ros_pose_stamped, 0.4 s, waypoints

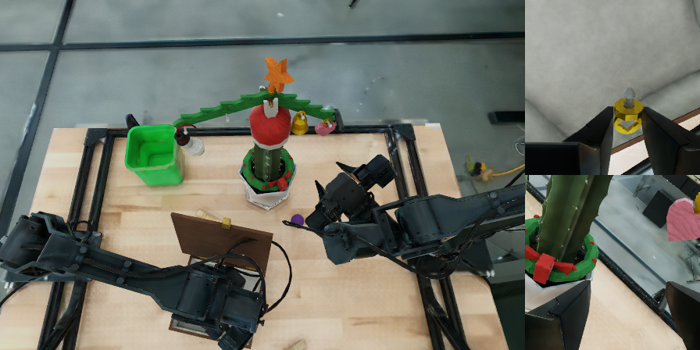R 105 -160 257, 83 35 -44, 54 -73 43, 52. L -157 89 116, -21 2 -98, -67 -73 13, 18. Camera -149 -7 843, 40 -2 -91, -3 -100 1
right_pose: {position: {x: 0.1053, y: -0.1603, z: 0.2573}, orientation: {x: 0.765, y: 0.369, z: 0.527, w: 0.028}}
right_gripper: {position: 0.0520}
left_pose: {position: {x: -0.1566, y: 0.0892, z: 0.1164}, orientation: {x: 0.925, y: -0.364, z: -0.101, w: 0.030}}
left_gripper: {position: 0.0179}

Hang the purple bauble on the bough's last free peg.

right_pose: {position: {x: 0.0450, y: -0.1542, z: 0.1111}, orientation: {x: 0.741, y: 0.310, z: 0.561, w: -0.199}}
right_gripper: {position: 0.0569}
left_gripper: {position: 0.0112}
